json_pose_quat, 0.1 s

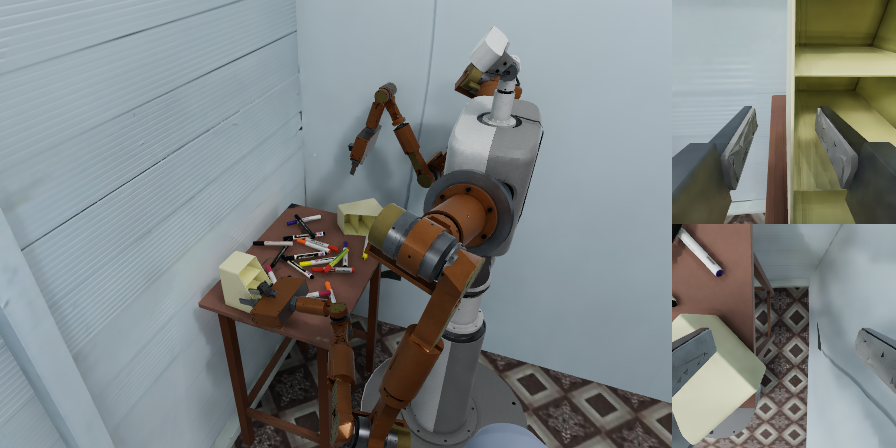R 425 -457 180, 27 2 -96, 0 -100 -2, 84. L 506 200 76, 97 -6 -23, -6 -100 0, 34. Camera -75 994 971, 31 -77 -56, -93 -37 0
{"right": {"position": [0.425, -0.457, 0.180], "rotation": [0.011, -0.990, 0.002, -0.138], "gripper": 0.084}, "left": {"position": [0.506, 0.200, 0.076], "rotation": [0.017, 0.783, -0.023, 0.622], "gripper": 0.034}}

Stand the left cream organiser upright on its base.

{"right": {"rotation": [0.011, -0.990, 0.002, -0.137]}, "left": {"position": [0.514, 0.199, 0.075], "rotation": [0.018, 0.782, -0.023, 0.622], "gripper": 0.032}}
